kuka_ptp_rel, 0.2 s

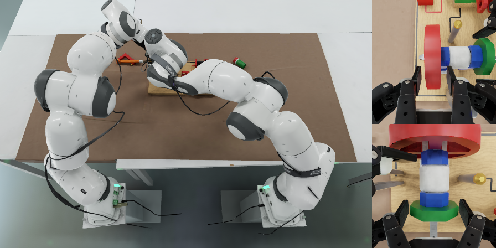R joints 55 41 -13 -73 -5 123 51, 558 131 85, 26 0 -97, -2 -100 0, 77. L joints -46 24 31 -97 -48 117 103, 640 160 127, 0 -50 -87, -100 3 -2, 39. Camera -179 1 1049, 42 2 -91, 0 -100 -2

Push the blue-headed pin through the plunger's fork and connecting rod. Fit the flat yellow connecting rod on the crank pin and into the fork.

R: PTP_REL {A1 -0.01, A2 0.00, A3 0.03, A4 -0.09, A5 -0.01, A6 0.22, A7 0.00}
L: PTP_REL {A1 0.07, A2 -1.58, A3 1.46, A4 0.51, A5 1.24, A6 -2.13, A7 -2.44}
L: GRIP(38.6)
